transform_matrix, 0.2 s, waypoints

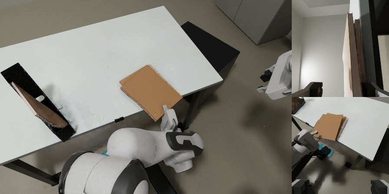R 398 -539 309, 40 30 -86, 60 -80 0, 78. L 540 -225 38, 99 -8 10, 10 3 -99, 50. Camera 141 17 880, 50 -19 -84, -35 -94 0
right matrix: 0.691 0.601 0.402 0.398 0.519 -0.800 0.302 -0.539 0.502 0.000 -0.865 0.309; gripper: 0.078
left matrix: -0.073 0.098 0.992 0.540 -0.997 0.029 -0.077 -0.225 -0.036 -0.995 0.096 0.038; gripper: 0.050

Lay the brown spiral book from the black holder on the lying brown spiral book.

right matrix: 0.692 0.600 0.401 0.398 0.519 -0.800 0.302 -0.538 0.502 0.000 -0.865 0.309
left matrix: -0.064 0.079 0.995 0.526 -0.997 0.028 -0.066 -0.224 -0.033 -0.996 0.077 0.031
